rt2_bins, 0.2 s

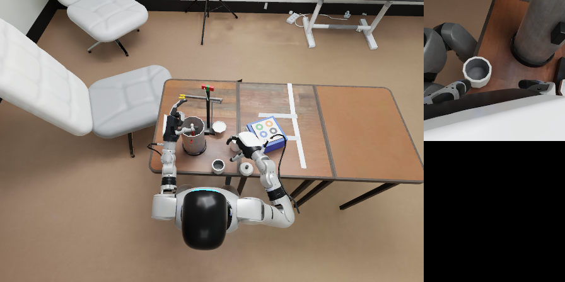R 307 -92 119, -6 70 -71, 97 20 11, 67, tips -20 94 174, -20 175 178, -20 111 95, -39 113 88, -57 125 83. L 389 86 278, 22 -87 43, 82 41 41, 104, tips 4 71 174, 4 198 174, 13 112 98, 34 115 95, 53 125 92. Camera -173 -20 1067, 49 1 -87, 4 -100 0

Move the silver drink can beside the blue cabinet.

0 148 116 130 115 128 126 72 128 128 128 128 128 128 128 128 128 128 128 128 128 128 128 128 128 128 128 128 128 0 128 128 128 128 128 128 128 128 128 128 128 128 128 128 128
